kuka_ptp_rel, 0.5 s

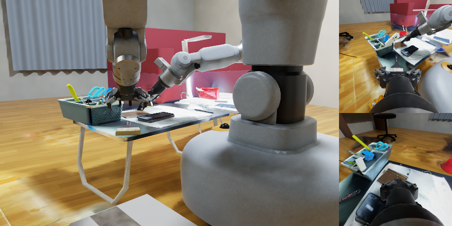R joints -19 76 -51 80 78 -24 46, 583 120 29, 65 30 -70, 42 -91 0, 5. L joints 66 12 30 -116 -68 -18 0, 342 334 83, 64 -40 -66, -53 -85 0, 101. Camera -443 828 259, 74 -64 -20, -66 -76 0

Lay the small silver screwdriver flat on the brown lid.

R: PTP_REL {A1 2.16, A2 0.38, A3 -3.69, A4 -1.79, A5 2.30, A6 2.82, A7 -0.94}
R: GRIP(17.5)
L: GRIP(101.8)
